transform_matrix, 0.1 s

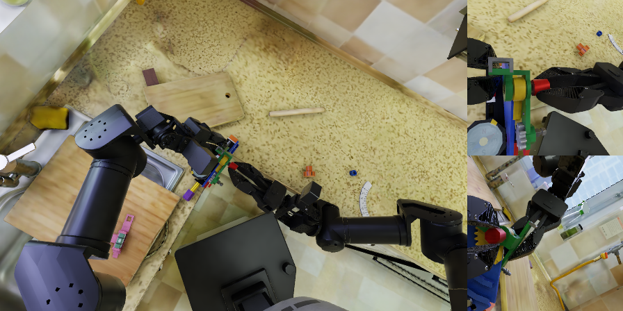R 419 -46 128, 84 54 -1, 47 -74 -49, 22. L 490 -40 112, -22 -59 -78, -48 76 -45, 6. Camera 363 79 799, 13 -20 -97, -36 -92 14
right matrix: 0.265 0.466 0.844 0.419 -0.407 -0.739 0.536 -0.046 0.874 -0.486 -0.006 0.128; gripper: 0.022
left matrix: -0.851 -0.478 -0.216 0.490 -0.274 0.757 -0.593 -0.040 0.447 -0.446 -0.775 0.112; gripper: 0.006

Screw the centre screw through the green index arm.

right matrix: 0.359 0.389 0.848 0.421 -0.574 -0.624 0.530 -0.046 0.736 -0.677 -0.001 0.130; gripper: 0.018
left matrix: -0.852 -0.478 -0.216 0.490 -0.274 0.757 -0.593 -0.040 0.447 -0.446 -0.775 0.112; gripper: 0.000
